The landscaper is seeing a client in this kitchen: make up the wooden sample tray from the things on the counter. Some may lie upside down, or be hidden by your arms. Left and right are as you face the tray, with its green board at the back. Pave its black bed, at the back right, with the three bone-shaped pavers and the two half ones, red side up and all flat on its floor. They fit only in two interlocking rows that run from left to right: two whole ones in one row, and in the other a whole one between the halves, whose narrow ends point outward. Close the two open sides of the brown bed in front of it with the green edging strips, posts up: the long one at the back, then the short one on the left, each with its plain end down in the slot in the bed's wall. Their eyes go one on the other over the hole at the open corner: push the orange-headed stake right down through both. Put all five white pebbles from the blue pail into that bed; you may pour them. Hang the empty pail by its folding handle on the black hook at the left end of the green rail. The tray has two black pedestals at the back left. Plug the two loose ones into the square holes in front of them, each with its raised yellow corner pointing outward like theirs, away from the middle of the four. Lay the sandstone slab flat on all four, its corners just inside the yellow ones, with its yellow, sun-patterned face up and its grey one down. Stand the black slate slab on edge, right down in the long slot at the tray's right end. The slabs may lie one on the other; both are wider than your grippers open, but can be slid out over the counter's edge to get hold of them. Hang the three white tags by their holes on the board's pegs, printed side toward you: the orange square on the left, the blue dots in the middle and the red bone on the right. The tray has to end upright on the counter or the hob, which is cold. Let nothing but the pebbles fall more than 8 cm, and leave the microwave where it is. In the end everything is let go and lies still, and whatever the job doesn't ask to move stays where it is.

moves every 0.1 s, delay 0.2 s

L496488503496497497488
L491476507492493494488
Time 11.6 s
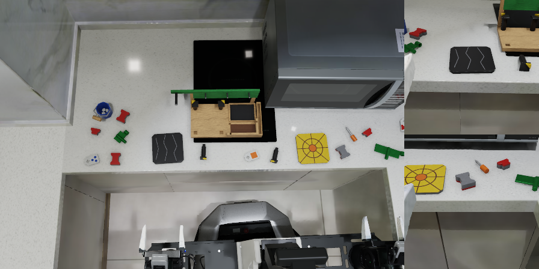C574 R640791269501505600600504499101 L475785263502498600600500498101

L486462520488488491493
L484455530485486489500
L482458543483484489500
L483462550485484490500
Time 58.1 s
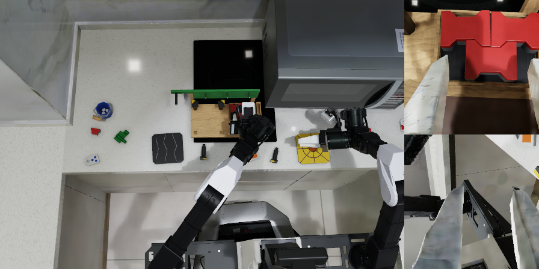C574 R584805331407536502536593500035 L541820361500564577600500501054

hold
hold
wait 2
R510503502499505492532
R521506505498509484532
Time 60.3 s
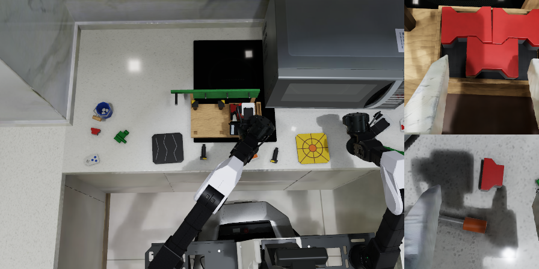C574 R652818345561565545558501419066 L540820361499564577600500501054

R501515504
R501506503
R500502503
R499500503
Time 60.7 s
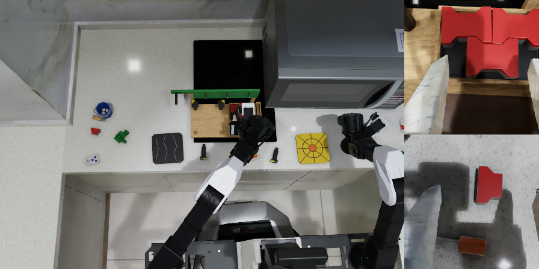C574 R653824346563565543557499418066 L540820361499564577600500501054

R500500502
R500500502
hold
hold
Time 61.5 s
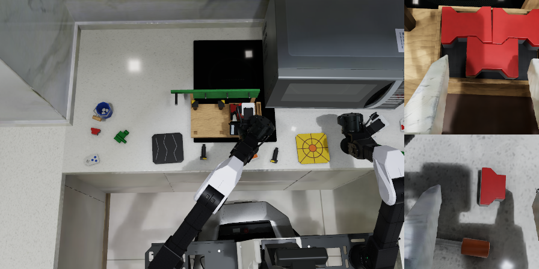C574 R653823347563564544557500418066 L540820361499564577600500501054

R508520500499501500490
R509519499
R508515501
R507514501
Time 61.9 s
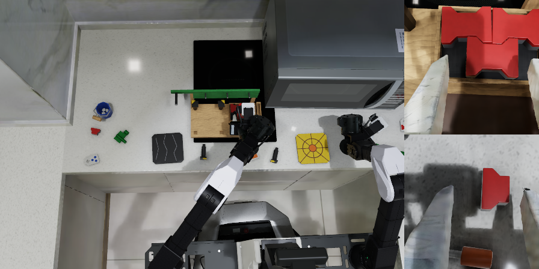C574 R655828348563563545556502417049 L540820361499564577600500501054

R504510501
R502505499
hold
hold
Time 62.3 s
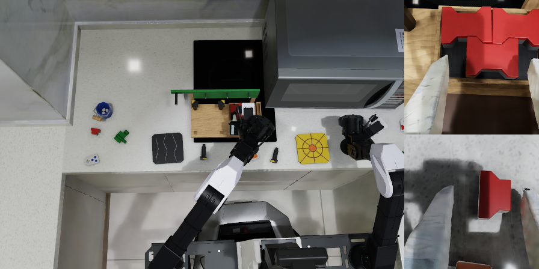C574 R656832349563564544556501417049 L540820361499564577600500501054

R501500500500500500460
R501500500500500500460
R501500500500500500466
R501500500500500500479
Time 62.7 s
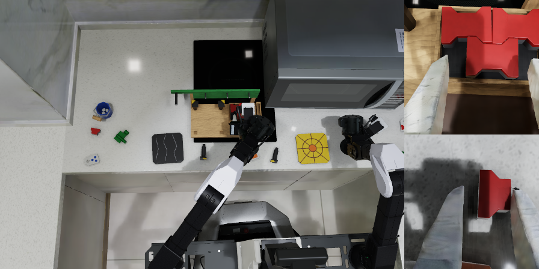C574 R656832348563563544556501417028 L540820361499564577600500501054

R500500500500500500479
R500500500500500500479
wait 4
R497488500 L488500500500497500480
R495476499500499500490 L475500499500493500480
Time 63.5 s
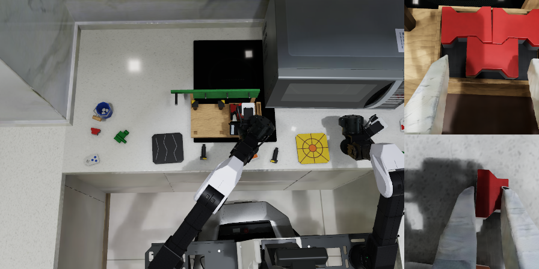C574 R656832349563563544556501417021 L540820361499564577600500501054

R474472495499493500490 L457499498500487500490
R453472493500487500490 L444495500501483500500
R436479491500483500490 L437496500501482500500
R433484487499482500490 L436497499501482500500
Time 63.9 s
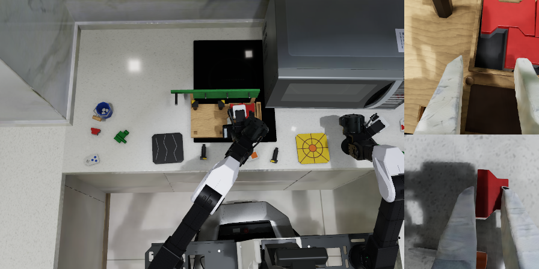C574 R649824347560564548562501421021 L527822359487565575599501516035

R434486489499482500490 L436498498501482500500
R433487492499482501490 L436498498501482500500
R433489497499482501490 L436497498501481500500
R433490502499483500490 L435497498502481501500
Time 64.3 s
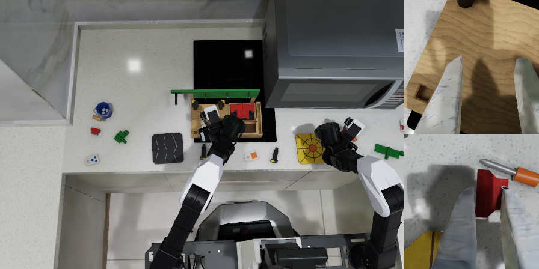C574 R624820343547564560579500438021 L502821357469564570592501540035

R433492507499483500490 L436497497502482501500
R433496511498482500490 L436499496501482500500
R436500515498483499490 L436498497501481500500
R438502518498484499490 L435497497501481501500
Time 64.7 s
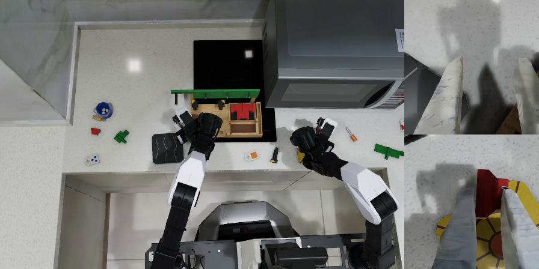C574 R599815346530564570591503458021 L478821355451563561578501562035

R439505522498484498490 L435498498501482501500
R441508525498485498490 L435499498502482501500
R442510527499485498490 L435501497501481501500
R444512528499485498490 L436501497501481501500
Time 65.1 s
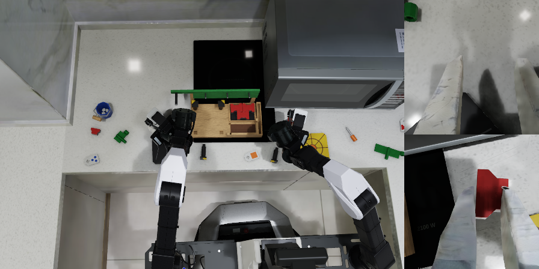C574 R574812355514564576598504479021 L453820353437561548560500580035

R448515525499487498490 L436500498502482502500
R452517523499488497490 L435500497502482502500
R469525511498492497490 L439501497501483501500
R483533502498496497490 L443501498501485501500
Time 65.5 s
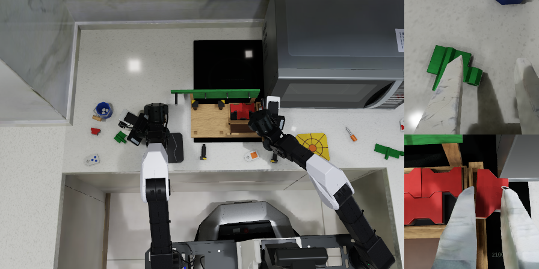C574 R554811366500562579600503498021 L429820351425558531539500592035

R493532495497499497490 L458504499501490501500
R495522495 L471507499501494500500
R495510497 L481510499500497500500
R497502498 L485512500
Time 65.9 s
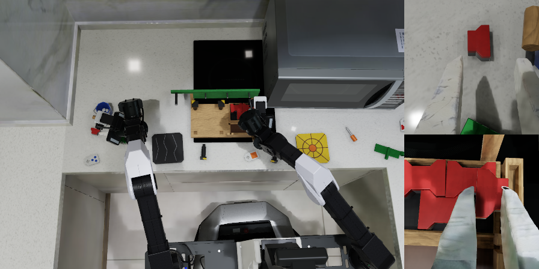C574 R550822366499564577600500501021 L411821349421558520524500597035

R498499499 L491508501
R498499499 L496504500
R498498499 L498501501
R498499499 L498499501
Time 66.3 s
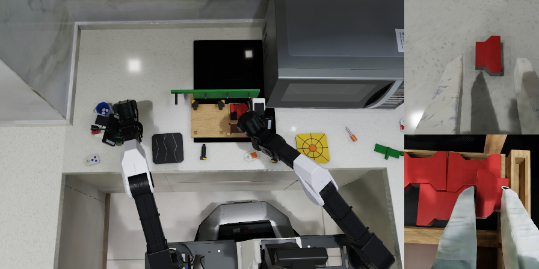C574 R549823366499564577600500501021 L408824349420557519523500597035

R498499499 L499500501
hold
hold
hold
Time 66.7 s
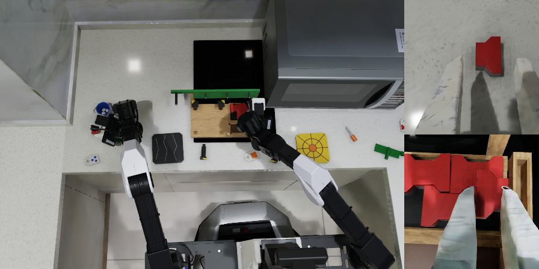C574 R549822366498563577600501501021 L408824349420557519523500597035

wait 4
R501502497
R502504495
R501505494499499500490
R500501495
R500501495
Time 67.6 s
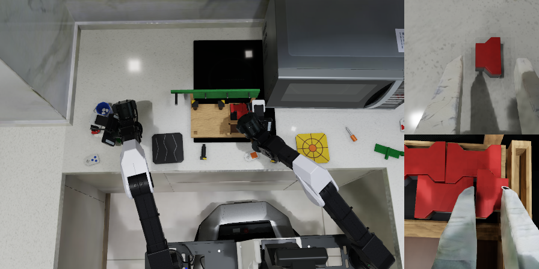C574 R550824364500565576600499501021 L408824349420558519523500597035

R499501497
R498501500
R498503501
R498504501
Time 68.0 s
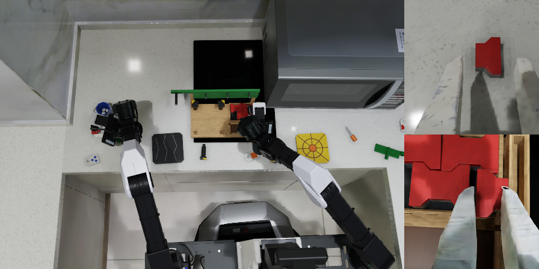C574 R550825362500565576600499501021 L408824349420558519523500597035

R498504501
R497503502
R497502503
R497501506
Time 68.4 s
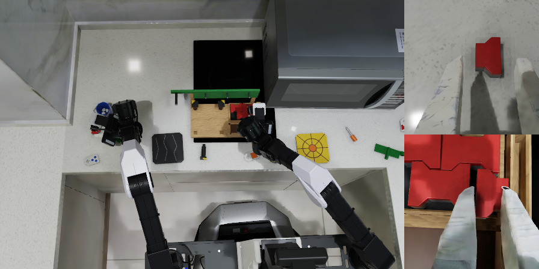C574 R550826362499565576600499501021 L408824349420558519523500597035

R497501508
R499502506
R500506502
R501507500
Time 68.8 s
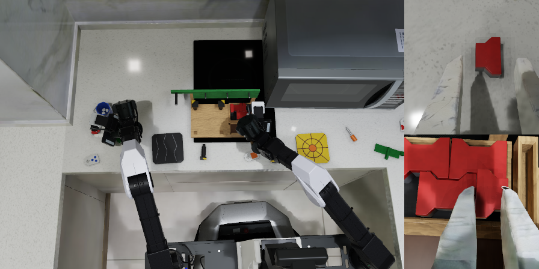C574 R548825364498563577600501502021 L408824349420558519523500597035

R501506501
R501504501
R500504501
R500502502
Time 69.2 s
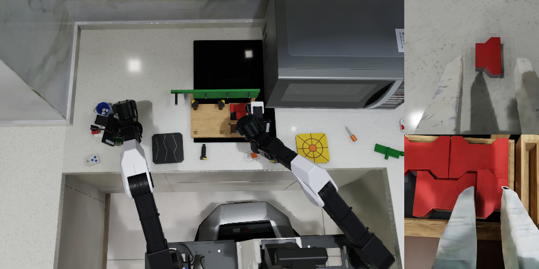C574 R548827364499564577600500502021 L408824349420558519523500597035

R500502502
R500503501
R500502502
R500502502
R500502501
hold
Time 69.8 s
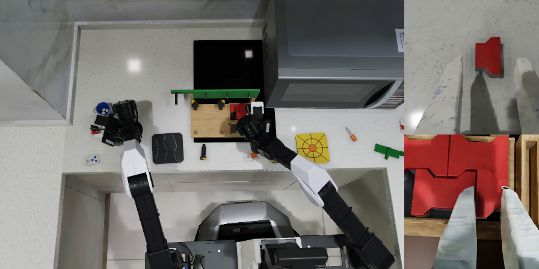C574 R548827364498564577600501502021 L408824349420558519523500597035

hold
hold
R500501500500500499514
R500501500500500499512
R500502499500500499509
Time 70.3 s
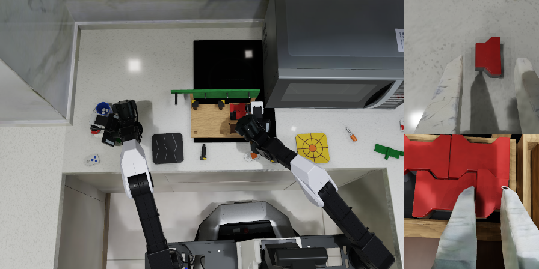C574 R548827364498564577600501502022 L408824349420558519523500597035

hold
hold
hold
hold
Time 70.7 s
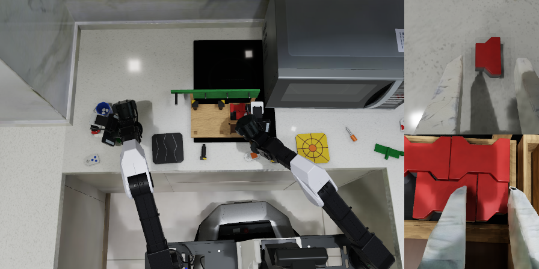C574 R548827364498563577600501502031 L408824349420558519523500597035

hold
R501494496
R501488493
R500479489
R499470487
R497475490
R497480497
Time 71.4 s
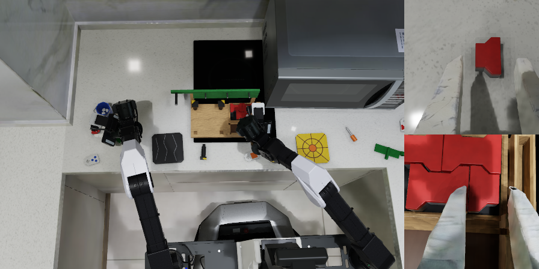C574 R550825361500565576600498502031 L408824349420558519523500597035

R499489499
R500493499
R500494500
R500493500
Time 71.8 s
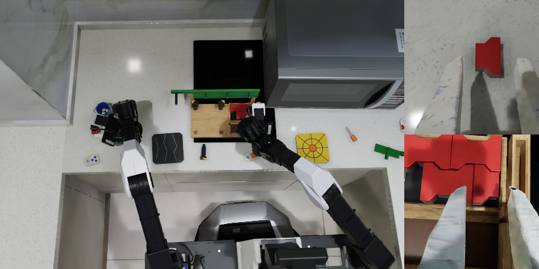C574 R549821360499564577600499502031 L408824349420558519523500597035

R500495500
R499496500
R499497500
R499498500
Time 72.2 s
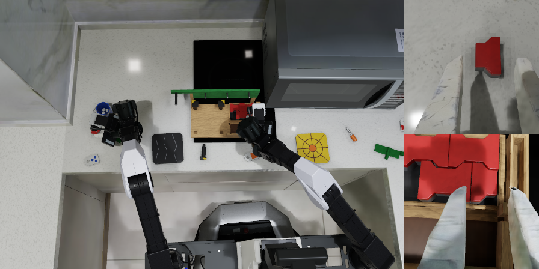C574 R549821360499564577600499502031 L408824349420558519523500597035

hold
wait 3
L495508501
L490516502500498500500
L488520501
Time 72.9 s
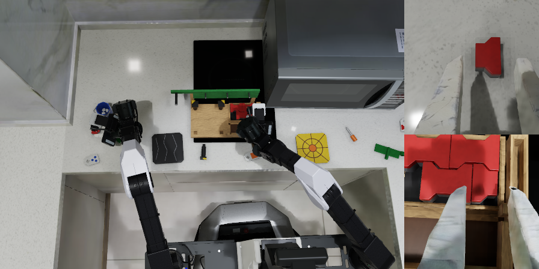C574 R549820360499564577600499502031 L408824350420557519523499597035

L490518501
L492513501
L493510502
L496506501
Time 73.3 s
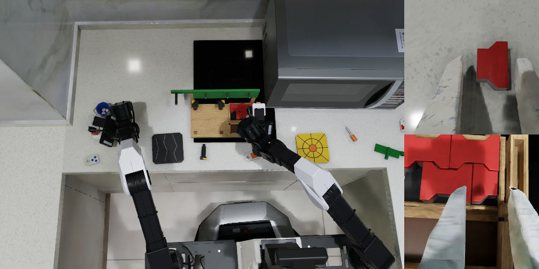C574 R549820360499564577600499502031 L404831350420558517521500598035

L499502500
hold
hold
L500499501500500500465
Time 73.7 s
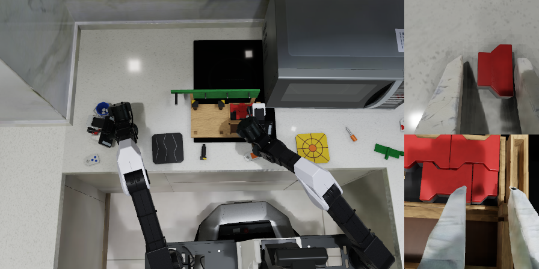C574 R549820360499564577600499502031 L403833350420558517521500598035

L500499500500500500465
L500500500500500500479
L500500500500500500480
L500500500500500500480
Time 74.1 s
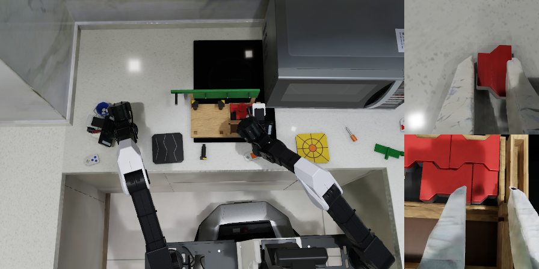C574 R549820360499564577600499502031 L402833350420557518521500598021

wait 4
R513499496498496493526 L503488499
R525497491496492485526 L505476499500501500490
R542492487494486478515 L524473496501507500490
R553486486494482474500 L543474493502513500490
R562482486493482473500 L559483488500517500490
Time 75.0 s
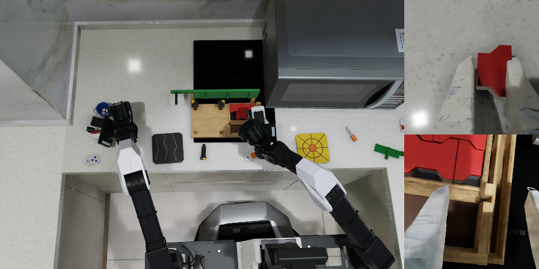C574 R556822355503569573596477517057 L404827349421558519523500597021

R563481484491481473500 L563489486499518499490
R563482485490480474500 L562491485499518499490
R563482487489480476500 L561490486499518500490
R564485487488479477500 L562490489500518500490
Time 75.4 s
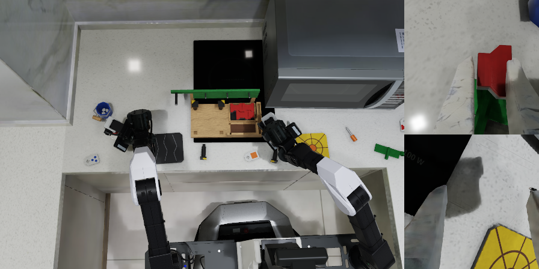C574 R581819349514575565567444549057 L428822345428558537546500589021

R564488485487479477500 L563491492500518500490
R565492482486479479500 L564492495500518500490
R565494480484478480500 L564492498500519499490
R565496478484477481500 L564493502500520499490
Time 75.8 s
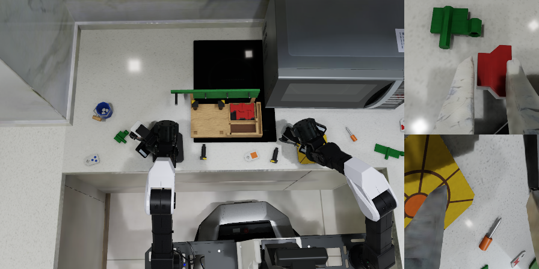C574 R605817343521580556522440577057 L452819343439559553566500575021

R564498477483477482500 L563494504500519500490
R564501476483476484500 L564495508500519500490
R564503476483476486500 L564496511500519500490
R565504477484476488500 L563496516501518500490
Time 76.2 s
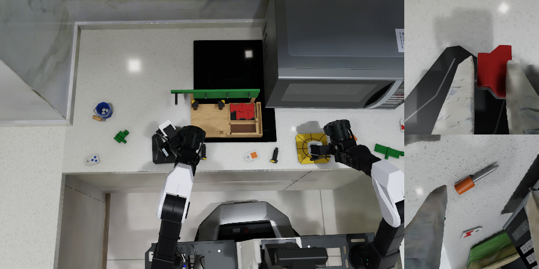C574 R629817335526586544472463588057 L476818345456560567583501555021

R565503480485476490500 L562499518500518500490
R564503483487477492500 L561502521500518500490
R562503483488478493500 L560502523501518500490
R549506487492485495500 L560501523501518500490
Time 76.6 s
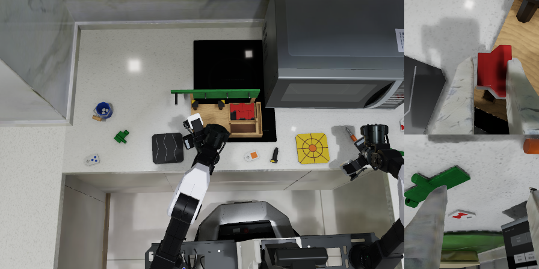C574 R653820327527591533433493574057 L500816353474559576595500532021

R537509492495491497500 L560501523501517501490
R523513498498496499500 L555502521501516500490
R514517501 L550505518501514500490
R507513501 L530510510501508500490
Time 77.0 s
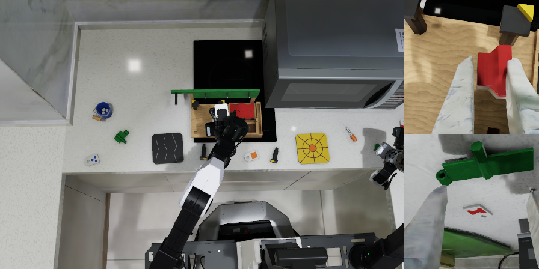C574 R668822324527592529421503562057 L523816363493558581600500508021

R504507500 L516515503501503500490
R502502502 L507516499
R502500503 L505515498
R502500503 L503510498
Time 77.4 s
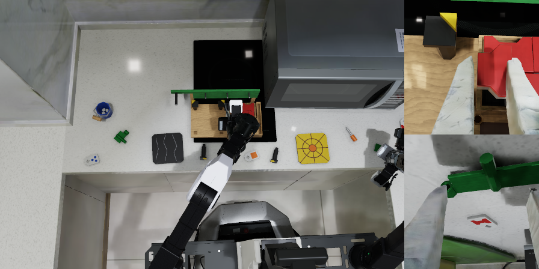C574 R669825323526592528422504562057 L531820366499557582600500501021

R502500503 L501504499
R502500502
hold
hold
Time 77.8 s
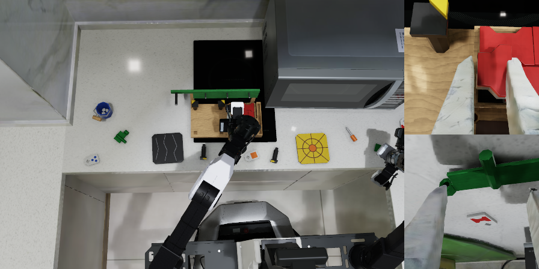C574 R669825324526592529422503562057 L532822365499557582600501500021

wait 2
L501502497
L501504494
L500504494
L500505497
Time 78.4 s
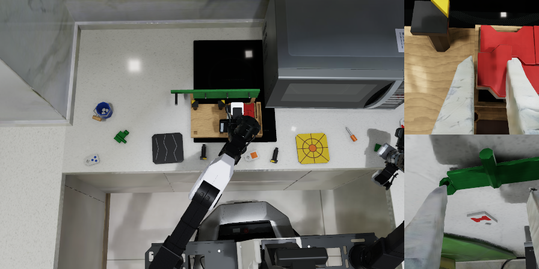C574 R670825324527592529422503562057 L532823364499557582600501501021

L500506499
L500504500
L500505499
L500505499
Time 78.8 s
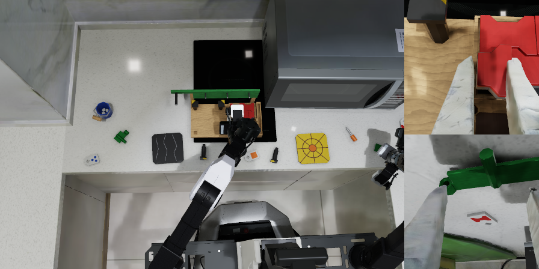C574 R670825324527592529422503562057 L532824364499557582600501501021

L501504501
L501503502
L502502504
L504500507
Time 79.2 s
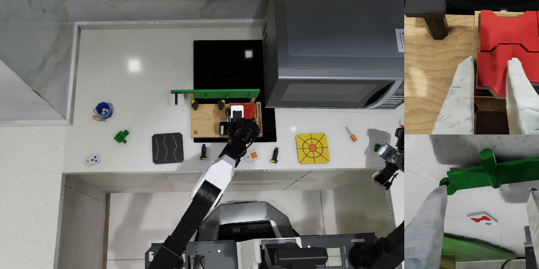C574 R670825324527592529422503562057 L532826364499557582600501501021

L503500505
L501502503
L500503501
L500504501
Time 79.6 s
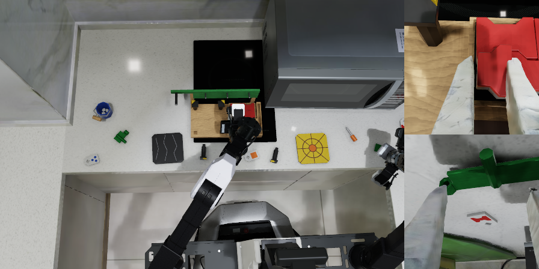C574 R670825324527592529422503562057 L533826365499557582600501501021

L500504501
L500505500
L500504500
L500504500
